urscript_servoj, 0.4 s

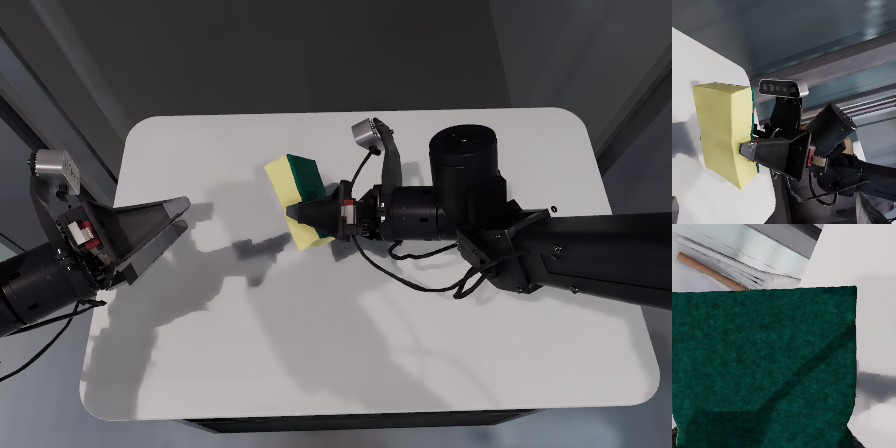R joints 26 108 48 33 -50 40, 338 1 128, 19 93 -32, 39 -37 -84, 61. L joints -8 67 19 39 47 -60, 293 126 212, 53 -83 -14, -22 -29 93, 88. Camera 74 -20 641, 44 -1 -90, -3 -100 0
servoj([0.4530, 1.8788, 0.8299, 0.5828, -0.8659, 0.6948]) # right
rq_move(77) # right
servoj([-0.1324, 1.1668, 0.3372, 0.6819, 0.8149, -1.0437]) # left
rq_move(0) # left

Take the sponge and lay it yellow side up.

servoj([0.5567, 1.8346, 0.6645, 1.0582, -0.6739, 1.2019]) # right
rq_move(142) # right
servoj([-0.1243, 1.3464, 0.3538, 0.9448, 0.9449, -1.2696]) # left
